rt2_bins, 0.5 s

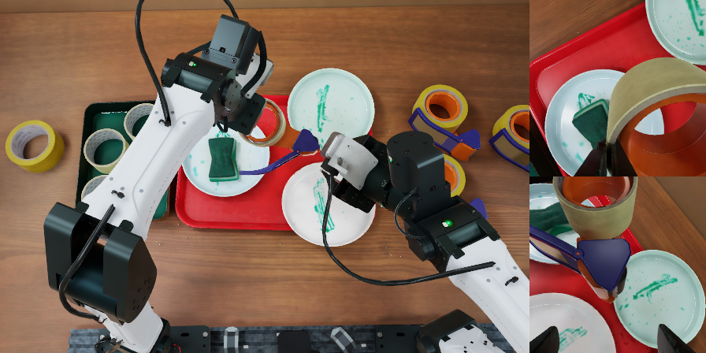R 298 -76 196, 62 51 -60, 77 -53 35, 60. L 394 92 186, 33 -11 -94, -47 -88 -6, 5. Camera 27 36 890, 33 1 -94, 0 -100 -2

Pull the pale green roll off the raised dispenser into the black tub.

0 141 145 111 130 128 127 90 128 128 128 128 128 128 255
